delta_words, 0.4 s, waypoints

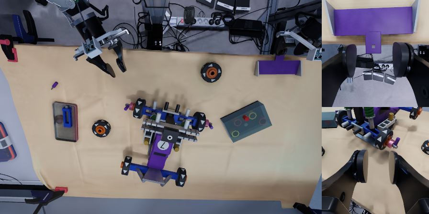R -136 510 -75, 40 21 -89, -91 0 -41, 29. L 409 627 -26, -1 75 -67, -100 -1 0, 51. Camera 679, -2 94 -34, 100 2 0

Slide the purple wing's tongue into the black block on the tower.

R left 1 up 1 tipaway 0 open 1 L right 1 down 6 near 2 tipaway 0 close 9
